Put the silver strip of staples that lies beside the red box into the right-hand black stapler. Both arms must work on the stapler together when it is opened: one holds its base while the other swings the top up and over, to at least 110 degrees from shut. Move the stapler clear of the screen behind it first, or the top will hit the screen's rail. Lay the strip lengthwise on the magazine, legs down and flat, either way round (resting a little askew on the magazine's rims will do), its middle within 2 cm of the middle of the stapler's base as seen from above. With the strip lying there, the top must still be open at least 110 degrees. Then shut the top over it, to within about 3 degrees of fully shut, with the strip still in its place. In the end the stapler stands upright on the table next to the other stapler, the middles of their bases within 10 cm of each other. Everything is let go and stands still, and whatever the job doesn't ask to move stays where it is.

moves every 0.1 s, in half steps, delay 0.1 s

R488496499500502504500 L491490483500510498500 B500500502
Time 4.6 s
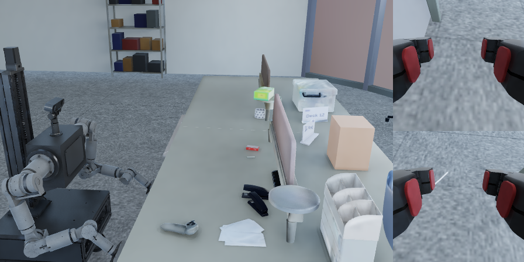C520 R462840626574566492492498400106e313785629 L477862831573568495493501400106e327786851 E500513

R474492496501506508500 L483478463500522496500
R461486495503508512500e518492471 L471468442500536494500
R456482495503508516500e527488458 L460460429499544492500
R443478492502510520500 L452454420499548490500
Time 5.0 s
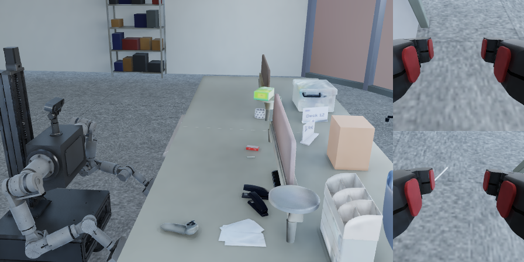C520 R455838626567573490488498401106e318784626 L472856821573565478470501405106e326782866 E500513

R435474493504512522500 L445450414497552490500
R431474493506514524500e555484488 L439448414495550490500
R429472495506514524500e563480483 L435448419495548490500
R429470493506512524500 L432448421493546490500
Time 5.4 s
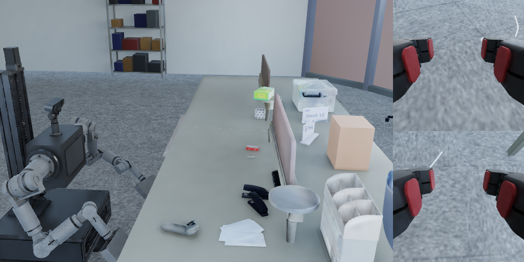C520 R440832625552584487479498402106e330780624 L460845803565558451438503422106e330767891 E500513

R429470493508514523500 L430446423491546491500
R429472495510514523500 L428444425493544492500e588384571
R430472497510512523500 L429446431493540492500
R430472497510514523500 L428446429491538493500
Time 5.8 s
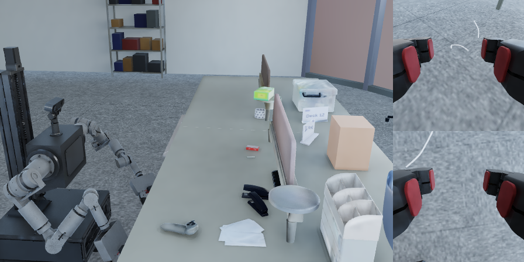C520 R425825622535593487470498404106e343775625 L444834786548551429416503446106e345746906 E500513

R432470497510514523500 L426448429494538494500
R434472499510512521500 L430444429496536496500
R436474499509512519500 L432444427496536496500
R444478498509512517500 L424454426498538494500
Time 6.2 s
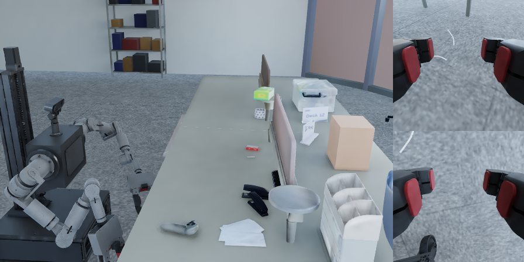C520 R410818622519598491462499408106e354768623 L430823771529547417405502469106e359733907 E500513

R448480500509510517500 L422460426498536494500
R450484496507506516500 L435464435498530496500
R458486499507506514500 L444468444500526498500
R468488500507506512500 L455476455500520498500
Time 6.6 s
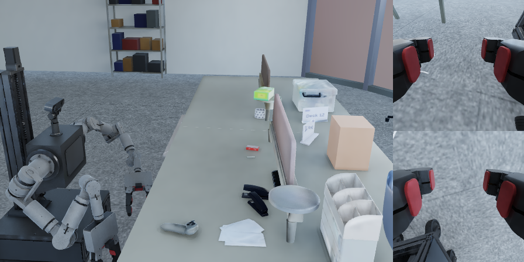C520 R400814621507600496456499410106e356759609 L416816758510545412401504490106e364735904 E500513

R474490502507506508500 L463480463500516498500
R486496503504504504500e494488476 L478490480500510500500
R496500502e495496488 L492496495
R500502504 L494498498
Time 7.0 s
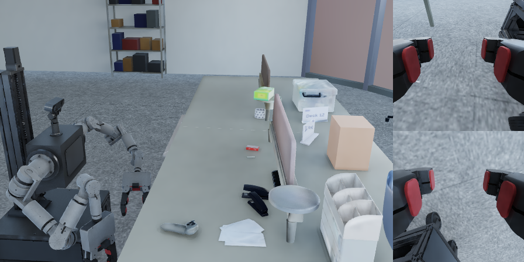C520 R395813620502600497454498411106e356756603 L412813753504545411400504498106e367736901 E500513

R502502506 L494500498
R502502504 L496500500
R502504504 L496500500
R502502504 L496500500
hold
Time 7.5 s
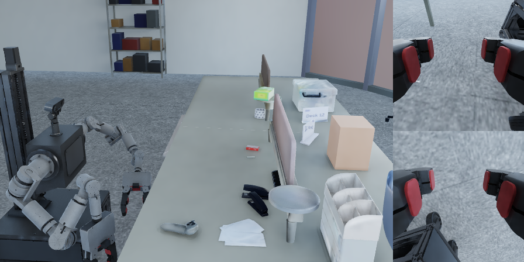C520 R395813620502600498454499411106e356755603 L412813753504545411400504498106e367735901 E500513

hold
R500486500e498486498 L500486500e498486500
R500472500e498472498 L500472500e498472500
R500468500e494466502 L500468500e498464498
R500464500e494462504 L500464500e498460498
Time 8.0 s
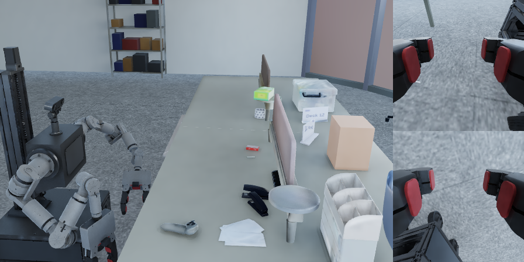C520 R395809620502600498453499412106e357752603 L412809753504545411400505498106e367732902 E500513

R500464500e498464502 L500464500e498462500
R500466500e492464503 L500466500e498462498
R500464500e494462502 L498462500e498460498
R500464500e496464502 L500462500e498462500
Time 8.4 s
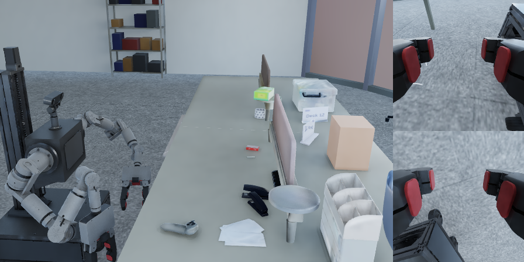C520 R396801621502600498453499412106e356744603 L412801753504545411400504498106e367724902 E500513

R500466500e492464505 L500468500e498462498
R500464500e492460503 L500464500e498458498
R500464500e496462500 L500464500e498460498
R500464502e498464502 L500464500e498464500
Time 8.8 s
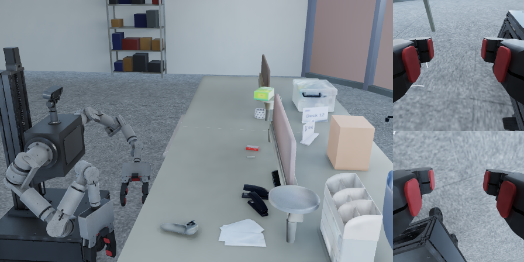C520 R396794621502600498453499412106e356737603 L412794753504545411400504498106e367717902 E500513

R502466500e494464502 L500466500e498462498
R502464500e494462502 L500464500e498460498
R500464500e498464502 L500464500e498462500
R500466500e494464502 L500466500e498462498
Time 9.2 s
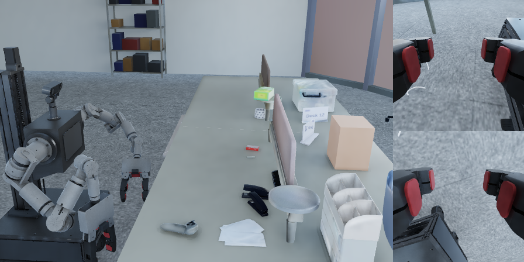C520 R396787620502600498453499411106e357730603 L412787753504545411400505498106e368710902 E500513

R500464500e494460502 L500464500e498458498
R500464500e496464502 L500464500e498462500
R500464500e500464500 L500464500e498464500
R500466502e494464502 L500466500e498462498
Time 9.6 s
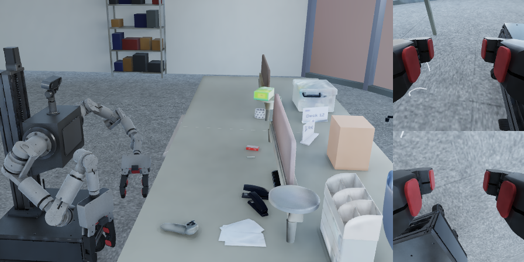C520 R396780620502600498453499412106e357723603 L412780753504545411400504498106e367703902 E500513

R500464500e494462502 L500464500e498460498
R500464500e498464500 L500464500e498462500
R500466500e494464502 L500466502e498460498
R500464500e494462504 L500462500e498458498
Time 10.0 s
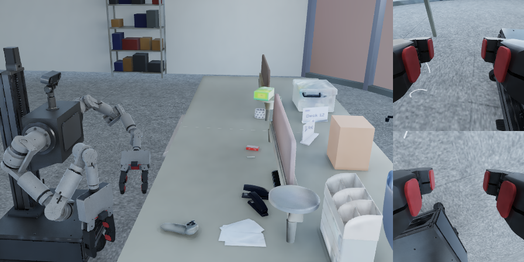C520 R396773620502600498453499412106e357716603 L412773753504545411400505498106e367696902 E500513

R500464500e496464502 L500464500e498462500
R500466502e492462503 L500468502e498460498
R500464502e492460503 L500464500e498458498
R500464500e496462502 L500464500e498462498
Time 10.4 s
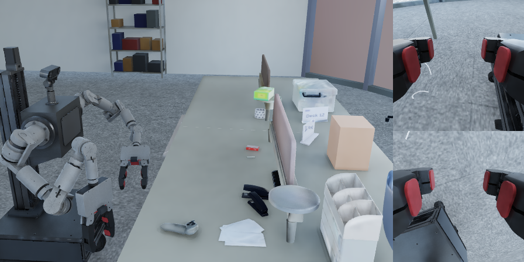C520 R395766620502600498453499412106e356709603 L412766753504545411400505498106e367689902 E500513

R500464500e498464502 L500464500e498464500
R500466500e494464502 L500466500e498462498
R500464500e494462502 L500464500e498460498
R500464500e498464502 L500464500e498462500
